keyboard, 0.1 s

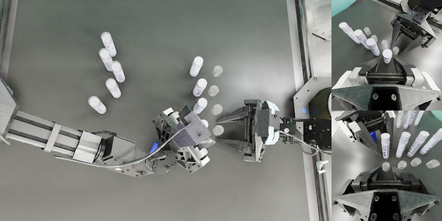R 174 664 89, -85 53 8, 9 -1 100, 38. L 104 637 90, 62 65 45, 59 0 -81, 41. Camera 677, 4 98 21, 100 -4 0

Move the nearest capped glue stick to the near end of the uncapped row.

R> d2 r4 w1 L> a2 r9 s2
